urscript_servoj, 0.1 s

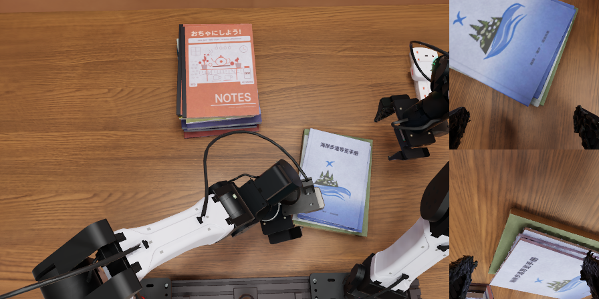R joints -21 112 87 -75 -13 57, 323 -340 99, -4 25 -97, -98 -18 -1, 89. L joints -60 93 53 -14 12 17, 173 -112 93, 10 -59 -80, -98 -18 1, 89. Camera 32 35 897, 32 -1 -95, -3 -100 0
servoj([-0.3752, 1.9607, 1.5216, -1.3138, -0.2320, 0.9925]) # right
rq_move(2) # right
servoj([-1.0544, 1.6311, 0.9185, -0.2529, 0.2012, 0.2883]) # left
rq_move(3) # left

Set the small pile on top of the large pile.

servoj([-0.3848, 1.9813, 1.5221, -1.3094, -0.2512, 0.9768]) # right
rq_move(0) # right
servoj([-1.0563, 1.6443, 0.9070, -0.2299, 0.2013, 0.2886]) # left
rq_move(0) # left
